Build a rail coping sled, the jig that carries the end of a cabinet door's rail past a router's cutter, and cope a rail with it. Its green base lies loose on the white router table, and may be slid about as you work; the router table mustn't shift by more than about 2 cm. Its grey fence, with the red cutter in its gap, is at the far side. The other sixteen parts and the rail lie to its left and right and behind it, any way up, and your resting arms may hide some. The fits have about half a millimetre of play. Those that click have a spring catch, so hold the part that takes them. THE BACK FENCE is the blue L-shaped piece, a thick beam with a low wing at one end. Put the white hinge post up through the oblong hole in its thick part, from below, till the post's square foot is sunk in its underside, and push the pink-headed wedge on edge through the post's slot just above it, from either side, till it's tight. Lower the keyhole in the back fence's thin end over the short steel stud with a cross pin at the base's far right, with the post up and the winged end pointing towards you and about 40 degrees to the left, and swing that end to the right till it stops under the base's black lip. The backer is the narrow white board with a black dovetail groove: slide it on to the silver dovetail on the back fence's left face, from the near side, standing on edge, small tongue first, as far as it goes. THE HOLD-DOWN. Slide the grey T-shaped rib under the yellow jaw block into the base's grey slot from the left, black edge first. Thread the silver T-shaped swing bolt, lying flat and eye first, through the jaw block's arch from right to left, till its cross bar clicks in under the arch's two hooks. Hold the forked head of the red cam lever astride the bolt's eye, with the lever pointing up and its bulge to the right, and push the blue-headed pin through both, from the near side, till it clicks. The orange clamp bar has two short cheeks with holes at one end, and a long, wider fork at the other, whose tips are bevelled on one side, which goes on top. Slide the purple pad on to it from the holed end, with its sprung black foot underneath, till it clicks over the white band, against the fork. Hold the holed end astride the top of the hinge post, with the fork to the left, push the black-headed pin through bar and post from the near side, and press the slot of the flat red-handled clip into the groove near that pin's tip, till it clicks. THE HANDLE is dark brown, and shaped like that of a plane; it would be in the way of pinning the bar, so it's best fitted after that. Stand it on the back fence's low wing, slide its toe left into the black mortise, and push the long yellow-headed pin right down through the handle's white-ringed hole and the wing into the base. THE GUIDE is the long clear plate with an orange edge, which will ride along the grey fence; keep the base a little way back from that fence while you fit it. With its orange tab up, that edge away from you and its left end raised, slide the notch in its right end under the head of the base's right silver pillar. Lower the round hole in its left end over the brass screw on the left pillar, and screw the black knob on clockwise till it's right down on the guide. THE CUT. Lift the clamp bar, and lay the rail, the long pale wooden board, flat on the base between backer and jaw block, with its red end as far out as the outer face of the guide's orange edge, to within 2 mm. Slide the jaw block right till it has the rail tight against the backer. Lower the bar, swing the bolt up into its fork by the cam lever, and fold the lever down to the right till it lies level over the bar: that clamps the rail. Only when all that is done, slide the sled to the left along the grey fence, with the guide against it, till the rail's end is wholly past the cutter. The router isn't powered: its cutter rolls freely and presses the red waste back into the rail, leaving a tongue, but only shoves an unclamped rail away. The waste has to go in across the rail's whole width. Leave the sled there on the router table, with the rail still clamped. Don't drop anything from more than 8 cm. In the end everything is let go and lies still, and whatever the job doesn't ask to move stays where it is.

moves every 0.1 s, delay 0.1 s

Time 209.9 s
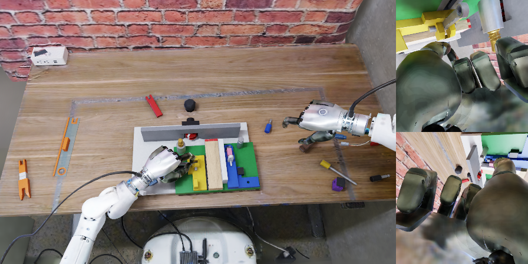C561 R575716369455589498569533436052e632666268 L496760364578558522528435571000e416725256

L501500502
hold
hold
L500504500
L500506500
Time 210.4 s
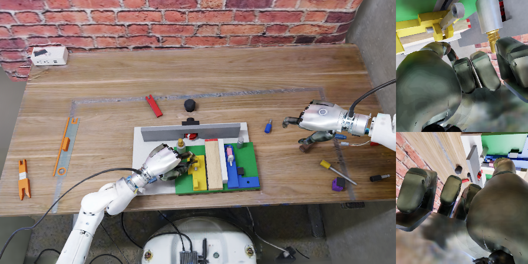C561 R575716369455589498569533436052e632666268 L496761365579558521529435570000e415724260

L500505500
L500505500
L500506500
L501505500
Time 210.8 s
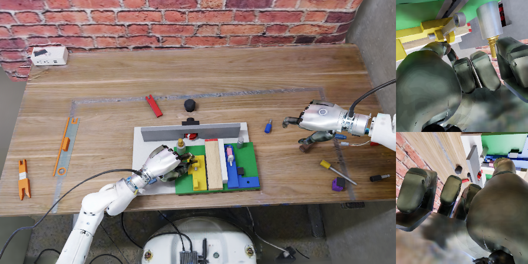C561 R575716369455589498569533436052e632666268 L496763365578559521530435570000e415724260

L501504500
L501505500
L501504500
L501505500
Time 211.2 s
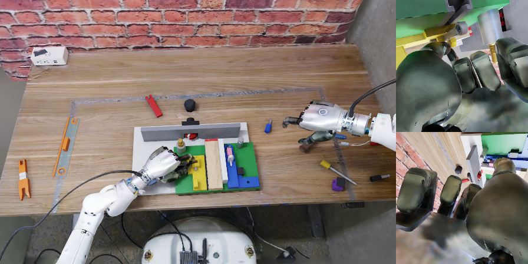C561 R575716369455589498569533436052e632666268 L496766365578559521530435570000e416724261

L500505501
L501505501
L501504500
L501504500
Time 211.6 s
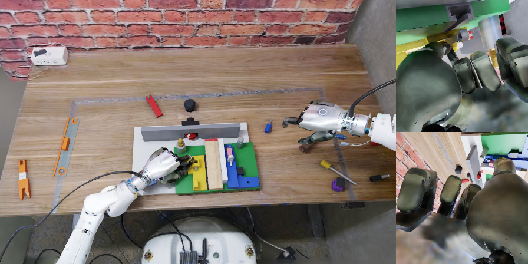C561 R575716369455589498569533436052e632666268 L496767365578558521530435570000e416724262

L502505500
L503505500
L503505499
L502505499
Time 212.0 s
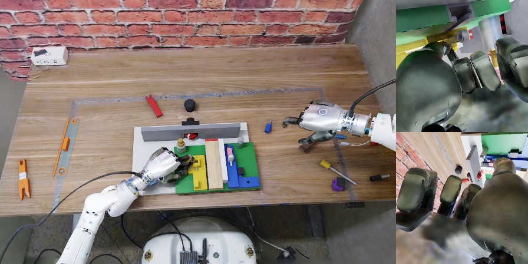C561 R575716369455589498569533436052e632666268 L496767365579558521529434570000e417724263

L502505499
L502505499
L502505499
L502505499
L502505499
L501505498
L498499498
L495493498
L496486499
L498480500
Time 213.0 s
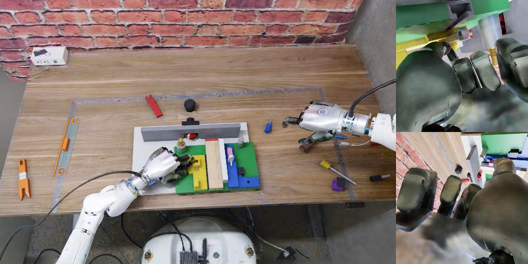C561 R575716369455589498569533436052e632666268 L495766365578558521530435570000e416724262

L500478499
L500479499
L484489498499494499540
L469498497496487498540
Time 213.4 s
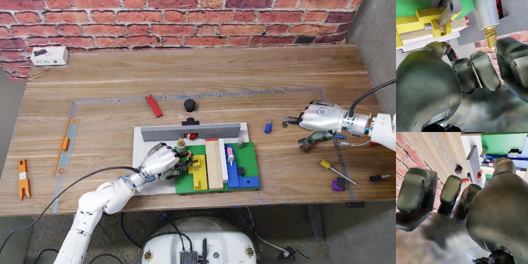C561 R575716369455589498569533436052e632666268 L495758365579558522528435571007e414724258

L472506495495489499532
L472505493495489498514
L466502495495486497505
L472504495496488498500
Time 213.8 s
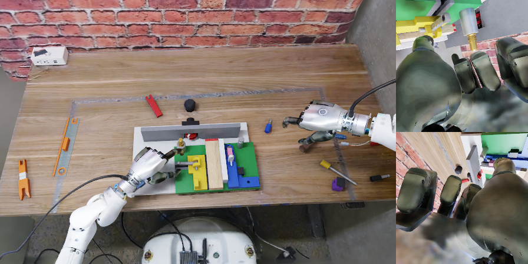C561 R575716369455589498569533436052e632666268 L483758364576557531514439578047e413723246

L473505494495488498500
L468503495495486497500
L473503495496488498500e499494474
L473504495495488498500e500493474
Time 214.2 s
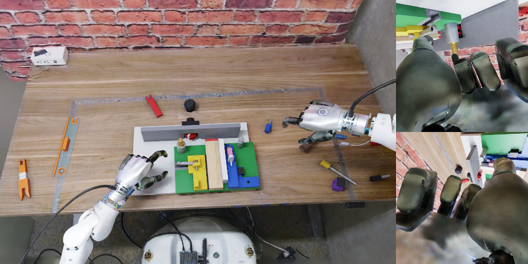C561 R575716369455589498569533436052e632666268 L471759362571557541497444583047e414722233

L468503494495486498500
L473503495496489498500
L473503494495489497500
L467502496494486497500
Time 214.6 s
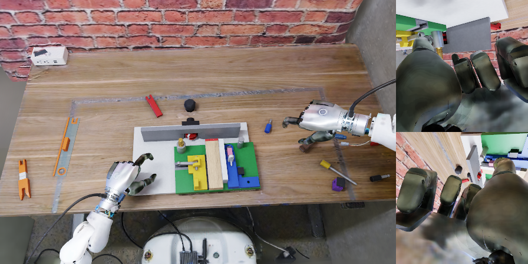C561 R575716369455589498569533436052e632666268 L460760360566557549482449584047e415720224

L472503496496488498500
L473503495496488498500
L467502496495485497500
L473502496496488498500
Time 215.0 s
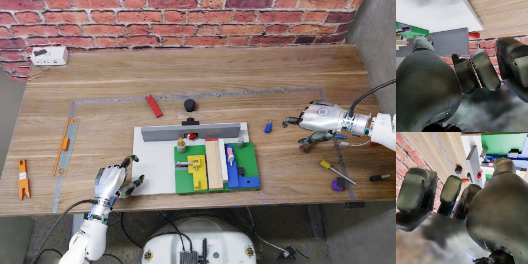C561 R575716369455589498569533436052e632666268 L448761359558559556465455582047e419719216

L473502495496488498500
L467502495495486497500
L472502496496489497500
L472501496496488498500
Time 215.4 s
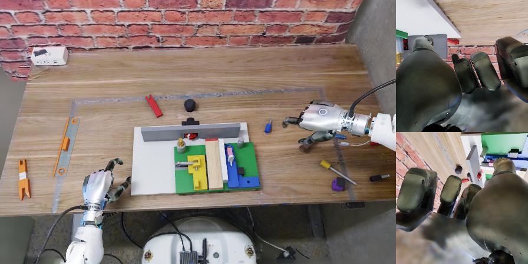C561 R575716369455589498569533436052e632666268 L437762357550560562450462578047e425718210

L467502496495485498500
L474501496496488498500
L473501496496489497500e508499494
L467501496495486497500e510500495
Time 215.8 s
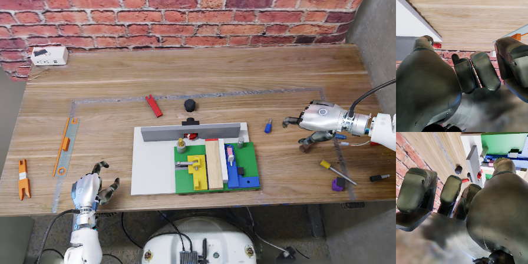C561 R575716369455589498569533436052e632666268 L426763355541563566436468570047e430718206

L472501496496488498500
L474500497496489497500
L468502496495486497500
L473500498497488498500
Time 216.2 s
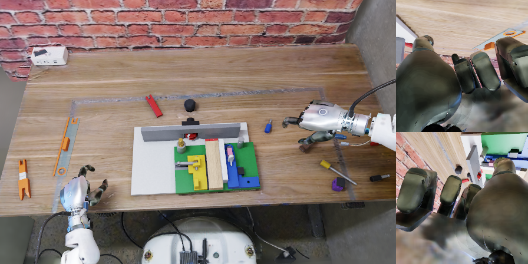C561 R575716369455589498569533436052e632666268 L414764353532566568423476559047e434718205

L474499499497488498500
L467500498495486497500
L473499498497488498500
L473498499497488498500
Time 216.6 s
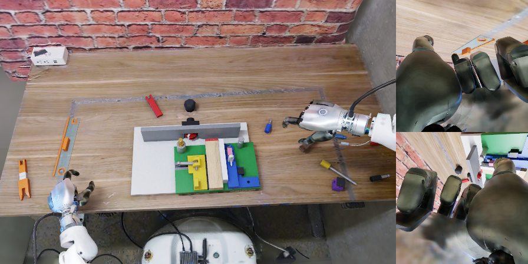C561 R575716369455589498569533436052e632666268 L402765351522570568413482546047e439720208

L468501498495486497500
L474498500497489498500
L474497500498488498500
L468500498496486497500
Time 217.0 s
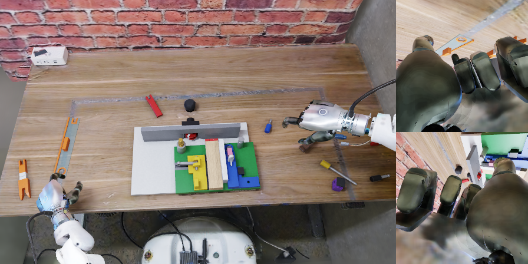C561 R575716369455589498569533436052e632666268 L391766350512573567406487532047e441723213

L474499500497489497500e499508518
L473497501497488498500
L468500498496486497500
L476499501497489497500
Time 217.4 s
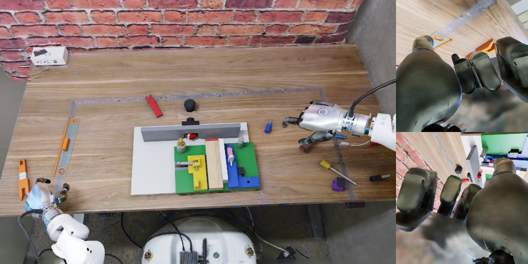C561 R575716369455589498569533436052e632666268 L380767348503577564401492515047e441727220

L473499501497489498500
L467501499496486498500
L473500500497489498500
L475499502497489498500
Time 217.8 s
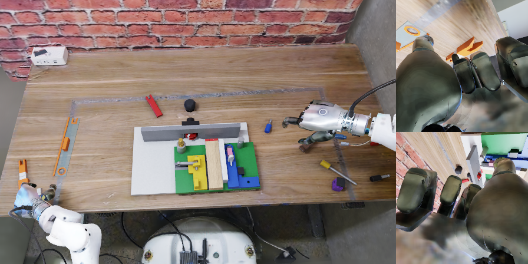C561 R575716369455589498569533436052e632666268 L368768346495581559400496498047e439730231

L472501499496488498500
L474499501497489498500e502505535
L485499502498494499500e511504525
L489502502499494498500
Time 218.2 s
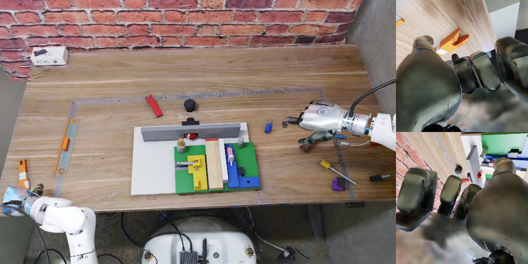C561 R575716369455589498569533436053e632666268 L358768345488584553401497484047e437731242

L488503500498494497500
L487501499498494498500
L488499500499495500500e514502520
L491500500499496499500e521502519
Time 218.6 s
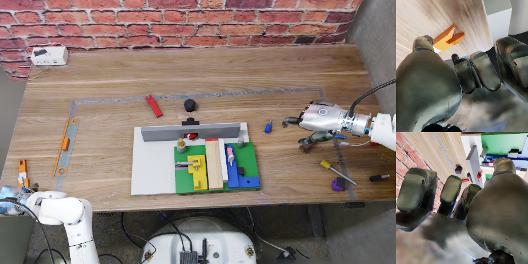C561 R575716369455589498569533436053e632666268 L353768345486585550403498476047e437732249

L495504500500496497500
L492502499500496498500
L492501499499496499500
L493501499499497500500e514499516
